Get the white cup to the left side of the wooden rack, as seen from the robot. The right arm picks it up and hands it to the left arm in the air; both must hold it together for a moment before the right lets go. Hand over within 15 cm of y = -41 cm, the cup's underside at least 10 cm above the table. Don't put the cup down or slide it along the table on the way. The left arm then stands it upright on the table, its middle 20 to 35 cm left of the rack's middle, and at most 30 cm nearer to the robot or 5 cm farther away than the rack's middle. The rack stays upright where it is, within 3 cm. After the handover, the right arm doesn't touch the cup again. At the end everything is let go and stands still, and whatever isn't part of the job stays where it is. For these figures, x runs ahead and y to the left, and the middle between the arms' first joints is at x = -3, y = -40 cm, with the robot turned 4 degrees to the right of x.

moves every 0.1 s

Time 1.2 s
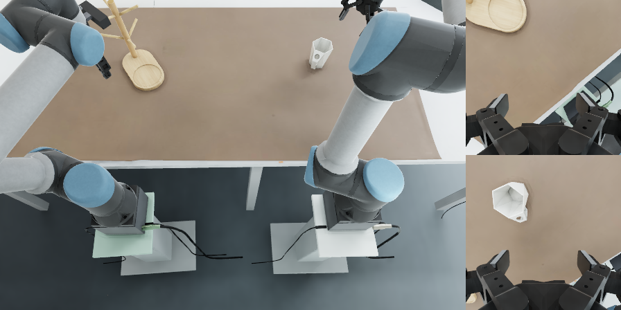C565 R600696461471594482561504421085 L403683407502600500574499432085

R481561575487508512500
R479564568487508511500
R478569565487508510500
R477569559487508509500
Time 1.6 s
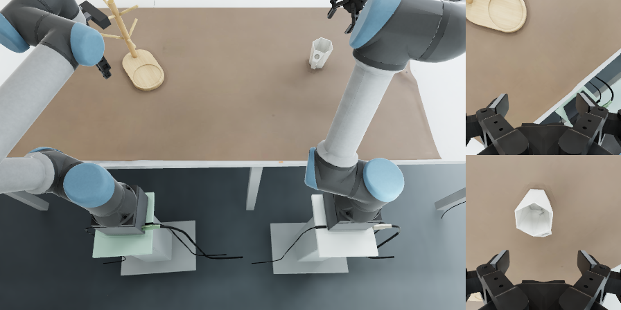C565 R595711478461589475556501417085 L403683407502600500574499432085

R479562549489507508500
R483549535491505506500
R488533522494504504500
R493520512496502502500
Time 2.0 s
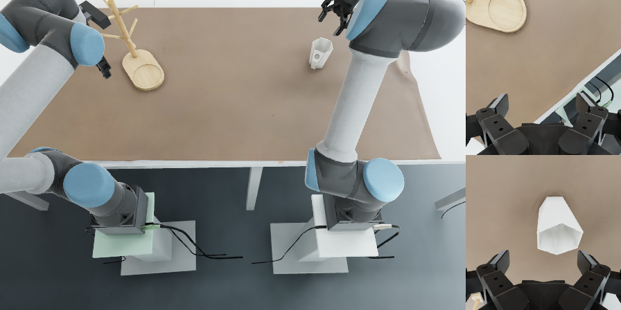C565 R591723488455585470552497414085 L403683407502600500574499432085

R496511505
R497506502
R498504500
R498502500
